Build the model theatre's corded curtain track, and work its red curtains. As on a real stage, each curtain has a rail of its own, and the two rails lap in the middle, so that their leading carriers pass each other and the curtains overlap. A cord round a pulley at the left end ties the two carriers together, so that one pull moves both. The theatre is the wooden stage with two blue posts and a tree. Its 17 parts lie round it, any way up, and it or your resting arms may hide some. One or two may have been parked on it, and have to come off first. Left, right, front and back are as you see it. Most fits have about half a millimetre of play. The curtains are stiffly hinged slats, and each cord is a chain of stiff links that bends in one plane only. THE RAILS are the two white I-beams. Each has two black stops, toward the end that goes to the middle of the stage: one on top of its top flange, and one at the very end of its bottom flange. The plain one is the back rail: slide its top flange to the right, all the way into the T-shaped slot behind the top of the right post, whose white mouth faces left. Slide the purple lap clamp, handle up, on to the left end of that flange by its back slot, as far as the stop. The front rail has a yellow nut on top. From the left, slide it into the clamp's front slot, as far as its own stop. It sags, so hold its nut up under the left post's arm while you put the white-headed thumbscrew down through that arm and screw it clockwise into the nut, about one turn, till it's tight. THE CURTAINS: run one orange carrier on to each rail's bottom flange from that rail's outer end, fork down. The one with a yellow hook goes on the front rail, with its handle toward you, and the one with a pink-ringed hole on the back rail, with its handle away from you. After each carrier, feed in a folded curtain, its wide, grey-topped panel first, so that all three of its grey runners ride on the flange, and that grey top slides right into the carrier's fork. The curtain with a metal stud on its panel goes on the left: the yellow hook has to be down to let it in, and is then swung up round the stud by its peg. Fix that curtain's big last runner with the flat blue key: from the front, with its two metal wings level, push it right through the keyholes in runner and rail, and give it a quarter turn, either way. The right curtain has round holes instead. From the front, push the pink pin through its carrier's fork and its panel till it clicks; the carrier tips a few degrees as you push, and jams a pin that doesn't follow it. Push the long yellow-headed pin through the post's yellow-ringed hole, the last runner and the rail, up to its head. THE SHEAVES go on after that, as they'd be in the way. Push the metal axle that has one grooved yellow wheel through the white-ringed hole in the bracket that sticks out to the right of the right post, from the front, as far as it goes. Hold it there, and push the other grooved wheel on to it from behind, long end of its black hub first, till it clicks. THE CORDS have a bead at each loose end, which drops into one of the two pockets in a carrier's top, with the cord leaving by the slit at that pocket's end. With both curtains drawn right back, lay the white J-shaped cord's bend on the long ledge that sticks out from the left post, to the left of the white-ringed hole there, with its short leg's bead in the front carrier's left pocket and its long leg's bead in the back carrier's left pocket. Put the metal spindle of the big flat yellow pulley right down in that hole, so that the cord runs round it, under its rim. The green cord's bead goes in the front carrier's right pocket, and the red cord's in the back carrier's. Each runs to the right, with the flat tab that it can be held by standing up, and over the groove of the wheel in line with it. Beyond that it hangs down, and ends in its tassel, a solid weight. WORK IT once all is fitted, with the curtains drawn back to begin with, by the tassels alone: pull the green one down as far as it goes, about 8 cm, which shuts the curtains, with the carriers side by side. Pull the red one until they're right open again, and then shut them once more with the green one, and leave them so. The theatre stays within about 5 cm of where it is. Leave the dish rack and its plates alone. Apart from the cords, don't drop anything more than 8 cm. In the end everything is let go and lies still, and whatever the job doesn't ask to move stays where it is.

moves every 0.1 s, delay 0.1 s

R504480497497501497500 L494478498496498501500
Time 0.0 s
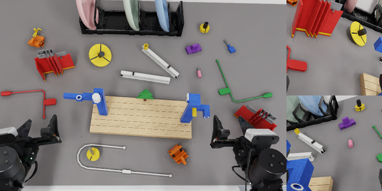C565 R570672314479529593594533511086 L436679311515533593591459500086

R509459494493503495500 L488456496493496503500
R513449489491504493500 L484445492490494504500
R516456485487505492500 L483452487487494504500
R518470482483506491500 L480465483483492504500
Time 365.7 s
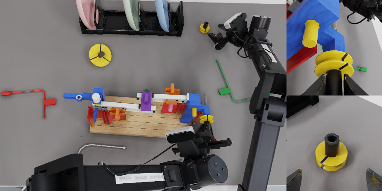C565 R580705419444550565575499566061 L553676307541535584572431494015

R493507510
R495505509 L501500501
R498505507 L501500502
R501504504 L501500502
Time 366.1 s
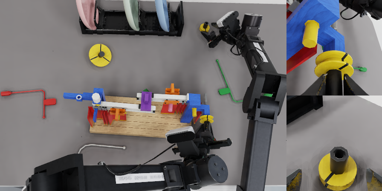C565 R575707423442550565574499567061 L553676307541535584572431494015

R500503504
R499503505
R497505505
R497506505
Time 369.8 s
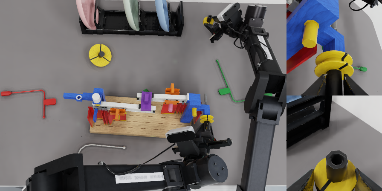C565 R573694421441549564568487572038 L553676308541535584572431494015

R494482482515487489490
R494482481515488489490
R494482480515488489490
R493483479516488489490
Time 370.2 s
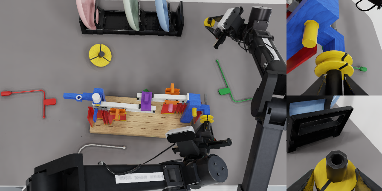C565 R571688414439547563554466577038 L553676308541535584572431494015

R493484477516487489490
R493485476516488489490
R493486475516488489490
R492486474516488489490
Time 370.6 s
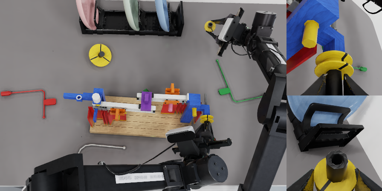C565 R568682404436544563537446576038 L553676308541535584572431494015

R492487473516488490490
R492489471516489490490
R492490470516489490490
R492490470516489490490
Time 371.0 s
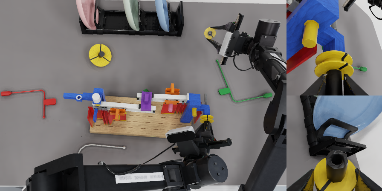C565 R565679393433541562519429568038 L553676308541535584572431494015

R492490469516489490490
R491492468516489490490
R491493467516489490490
R491495466517489490490
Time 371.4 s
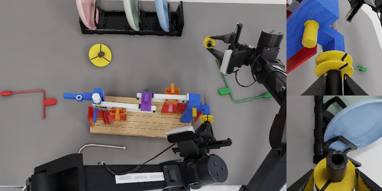C565 R563676380430538561502416554038 L553676308541535584572431494015

R491495465517489490490
R490496464517489490490
R490497464517490491490
R490499463517490491490
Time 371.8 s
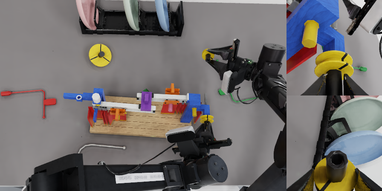C565 R559675366427535559485408536038 L553676308541535584572431494015

R490499465516491491490
R493499477511493494490
R494499481510494495490
R495501479509495496490
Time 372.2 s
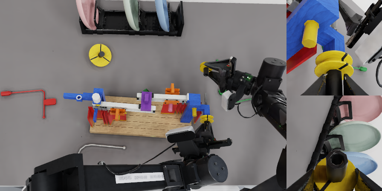C565 R557676355425532558473405518038 L553676308541535584572431494015

R494500479509495496490
R495500484507495497490
R496499487505496498490
R497500488503497499490
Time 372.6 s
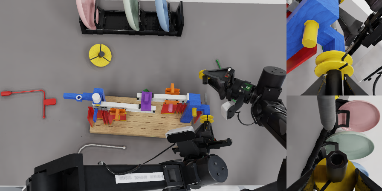C565 R555676348424530557468406508038 L553676308541535584572431494015

R497500489503498499490
R497500490502498499490
R498499490502498499490
R498500490502498500490
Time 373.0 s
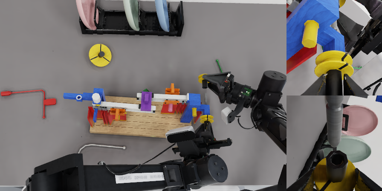C565 R555676345423530557466406504038 L553676308541535584572431494015

R497501490
R498500494
R498499497
R498499498
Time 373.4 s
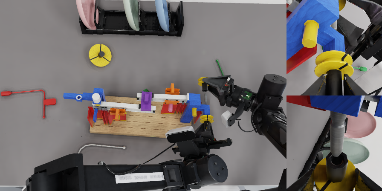C565 R554677343423529557466406502038 L553676308541535584572431494015

R498499498
R499500497
R499500497
R499500498
hold
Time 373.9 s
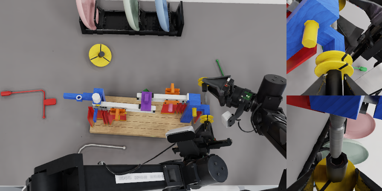C565 R554677343423529556466406502038 L553676308541535584572431494015

hold
R500500497
R501500496501500500490
R501500495
R501500496
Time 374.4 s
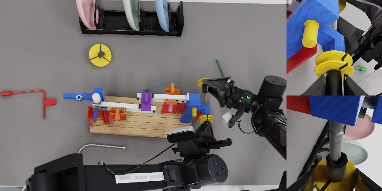C565 R554677341422529556466406502038 L553676308541535584572431494015

R500499496
R500500495
R500500495
R500500494
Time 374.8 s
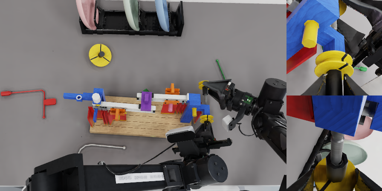C565 R554677339423528557466406501038 L553676308541535584572431494015

R499500496
R499500498
hold
hold
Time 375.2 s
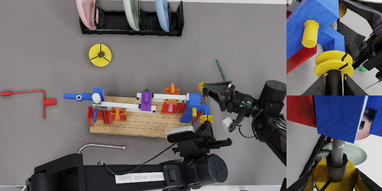C565 R554677338423528557466406501038 L553676308541535584572431494015

R499499497
R499500493
R499500490
R498500489
R498500485
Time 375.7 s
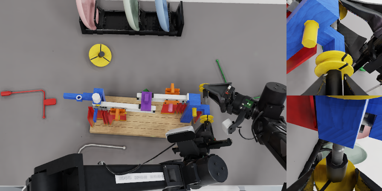C565 R554677337424529558465406500038 L553676308541535584572431494015

R498500485498498502490
R497500486498498503490
R496500484498496504490
R495500482498495505490 L500499502
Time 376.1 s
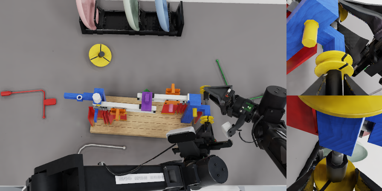C565 R555677335426530561462407500038 L554676307542535584573432493015

R495500483497495505490 L500499503
R493500482497494505490 L499499505
R492500481497494505490 L498499506500498497490
R492500482497493506490 L498499506500498497490
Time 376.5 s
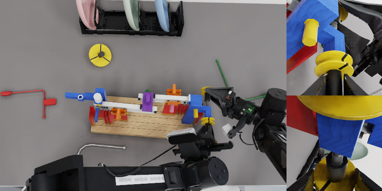C565 R556677334428530562461408500038 L554676306543536583573432492015

R491500483497492506490 L498499507500498498490
R490500483497492506490 L497499508500498498490
R490500483496492507490 L497499508500498498490
R490500483496492507490 L497499508500498498490
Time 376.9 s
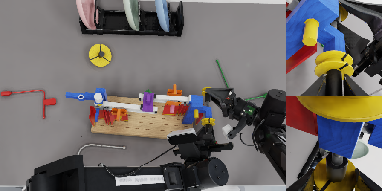C565 R556677334429531563461408500038 L554676306543535583572432491015

R490500484497492507490 L497499508500497498490
R490500484497492507490 L497499508500497498490
R490500484497492506490 L497499508500497498490
R490500484496492506490 L497499508500497498490
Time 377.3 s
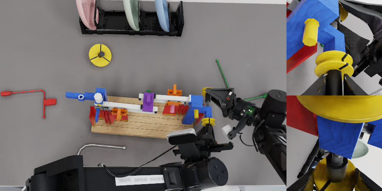C565 R556677334429530563461408500038 L554676306543535583572432491015

R490500483496492506490 L497499508500497498490
R490500484496492506490 L497499508500497498490
R490500484497492507490 L497499508500497498490
R490500484497492507490 L497499508500497498490
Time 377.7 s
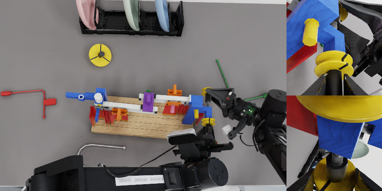C565 R556677334429531563461408500038 L554676305543535583572431491015

R490500486496492506490 L497498508500497498490
R491500488495492506490 L497498509500497499490
R492501489495492505490 L497498509500497499490
R492501491496493504490 L497498509500497499490
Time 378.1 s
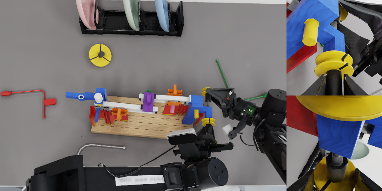C565 R556677334428531562461408501038 L554676306543536583572432492015

R494501495496495503490 L497498509500497499490
R496500498497497502490 L497498508501497500490
R497500498497498501490 L497498507501497500490
R497501498498498501490 L496498507501497500490
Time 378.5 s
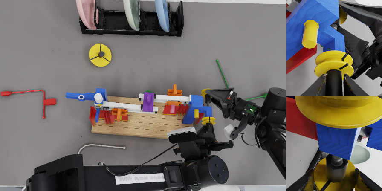C565 R556677333426532559463407503038 L555676306543536583572431492015

R497501498 L496498507501497499490
R497501497 L496498507501497499490
R497501498 L496498507501497499490
R497501498 L496498507501497499490
R497500498 L496498507501497499490
R497500498 L496498507501497500490
R497500498 L496498507501497500490
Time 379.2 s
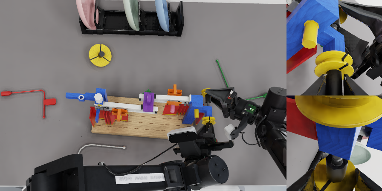C565 R556677333426532559463407504038 L555676306543536583572431492015

R497500498 L496498506501497500490
R498500498 L496498506501497500490
R498500498 L496498507501497500490
R498500498 L496498506501497499490
R498500498 L496498506501497499490
R498500498 L496498507501497500490
R498500498 L496498507501497500490
R498500498 L496498506501497500490
R498499498 L496498506501497500490
R498499499 L496498506501497500490
R499500499 L496498507501497500490
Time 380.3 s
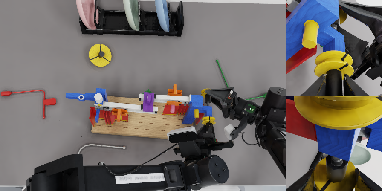C565 R556677333425532558463407504038 L555676306543536583572431492015

L496498506501497500490
L496498506501497500490
L496498507501497500490
L496498507501497500490
R499499498 L496498506501497500490
R499499497 L496498506501497500490
R499498496501499500490 L496498507501497500490
R499498495 L496498506501497500490
R499498495 L496498506501497500490
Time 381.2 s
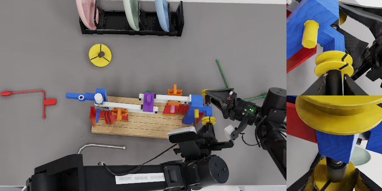C565 R556677332425532558463407504038 L555676306543536582572431492015

R499498495 L496498506501497500490
R499498495 L496498507501497500490
R499498495 L496498506501497500490
R499498496 L496498506501497500490
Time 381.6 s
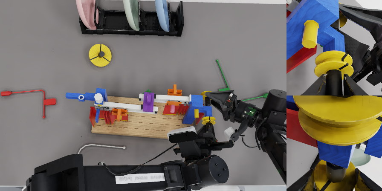C565 R556677331425533558462408503038 L555676306543536582572431493015

R499498498 L496498506501497500490
R499498498 L496498506501497500490
R499498499 L496498507501497500490
R499498499 L496498506501497500490
R499498499 L496498506501497500490
R499498499 L496498506501497500490
R499498499 L496498506501497500490
R499498499 L496498506501497500490
R499498499 L496498507501497500490
R499498499 L496498506501497500490
R499498499 L496498506501497500490
R499498499 L496498506501497500490
R499499498 L496498507501497500490
R499498497 L496498507501497500490
R499498496 L496498506501497500490
